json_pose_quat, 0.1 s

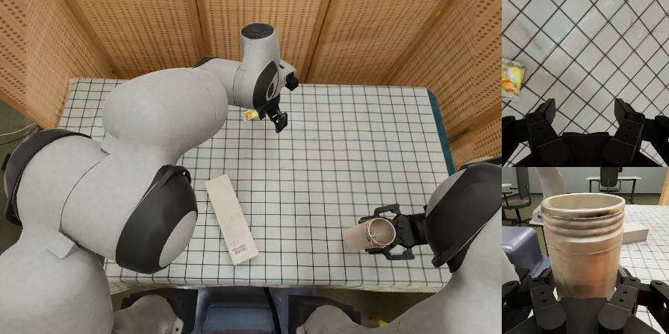R 251 -316 148, -14 94 -30, 99 15 0, 63. L 592 -60 111, -9 -16 -98, -70 -69 18, 68. Camera 149 -17 863, 36 1 -93, 5 -100 1
{"right": {"position": [0.251, -0.316, 0.148], "rotation": [0.447, -0.527, -0.612, -0.385], "gripper": 0.063}, "left": {"position": [0.592, -0.060, 0.111], "rotation": [0.091, 0.920, -0.382, -0.012], "gripper": 0.068}}

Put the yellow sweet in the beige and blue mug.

{"right": {"rotation": [0.447, -0.526, -0.613, -0.385], "gripper": 0.023}, "left": {"position": [0.624, -0.024, 0.094], "rotation": [0.081, 0.898, -0.430, 0.046]}}
